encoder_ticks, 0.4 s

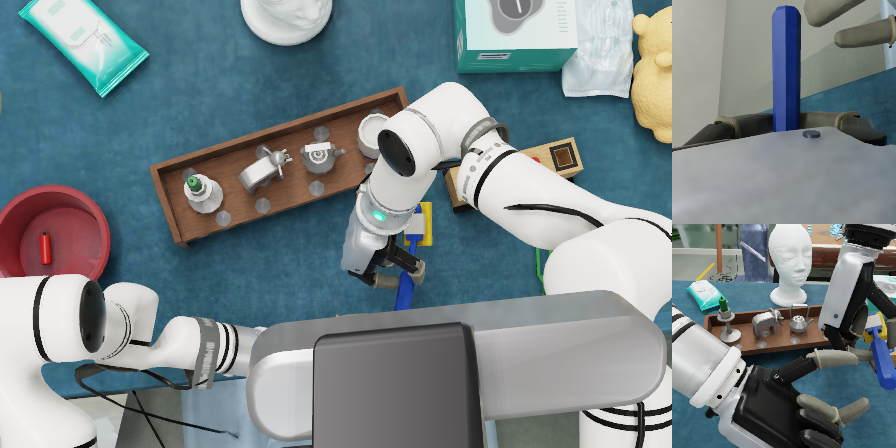R joints 99 -70 8 -65 155 65 139, 268 -120 194, -62 -63 -47, -1 60 -80, 13, tips -6 81 128, -6 121 135, -14 89 82, -31 89 77, -50 95 73. L joints -99 -85 29 -102 101 52 -195, 216 -67 192, 25 -92 31, -32 -38 -87, 51, tips -6 57 131, -5 130 138, 6 83 82, 24 84 76, 43 90 74. Camera 210 -16 1111, 15 -2 -99, -12 -99 0
3179,1255,2134,1311,3813,2787,3627,13,-6,81,128,-6,121,135,-14,89,82,-31,89,77,-50,95,73,924,1085,2377,883,3197,2645,-176,51,-6,57,131,-5,130,138,6,83,82,24,84,76,43,90,74

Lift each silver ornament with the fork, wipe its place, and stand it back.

3163,1247,2160,1314,3786,2796,3647,0,-6,81,128,-6,121,135,-14,89,83,-31,89,77,-50,95,73,924,1085,2377,883,3197,2645,-176,48,-6,57,131,-5,130,138,6,83,82,24,84,76,43,90,74
